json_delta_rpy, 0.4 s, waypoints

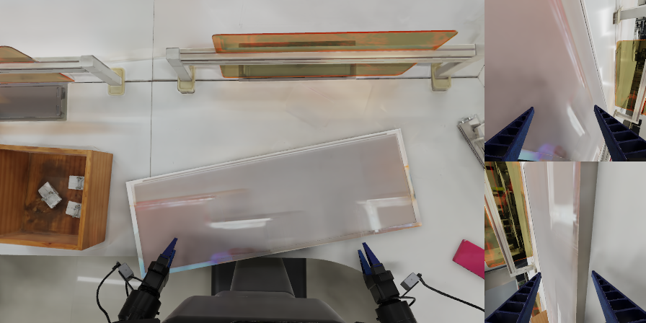R 89 -335 66, 85 18 -50, -49 -10 -86, 71. L 96 249 93, 73 -23 -64, 59 -25 77, 85. Camera 304 3 1011, 6 4 -100, 0 -100 -4

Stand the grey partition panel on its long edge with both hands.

{"right": {"position": {"x": 0.0, "y": -0.1, "z": 0.1}, "rotation": {"roll": 0.0, "pitch": 0.0, "yaw": 0.1}, "grip": 0.70}, "left": {"position": {"x": -78.9, "y": 20.1, "z": -5.8}, "rotation": {"roll": -4.0, "pitch": -4.3, "yaw": 14.8}, "grip": 0.83}}
